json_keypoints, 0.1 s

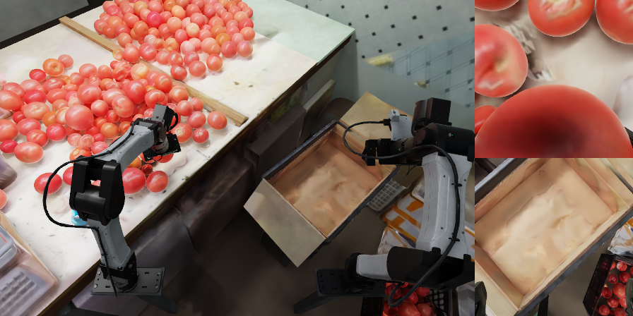R 275 -391 303, 48 -1 -88, 1 -100 1, 98. L 424 286 98, 36 14 -92, 36 -93 0, 79. Camera -165 27 923, 57 -2 -82, 0 -100 2
{"right": {"points": [217.9, -389.7, 408.9, 274.8, -331.8, 302.6, 275.5, -450.0, 304.3]}, "left": {"points": [380.9, 269.8, 208.5, 442.5, 240.1, 98.1, 406.4, 332.8, 97.8]}}

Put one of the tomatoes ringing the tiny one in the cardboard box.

{"left": {"points": [381.8, 269.7, 204.4, 443.1, 242.0, 93.7, 407.3, 332.8, 94.2]}}
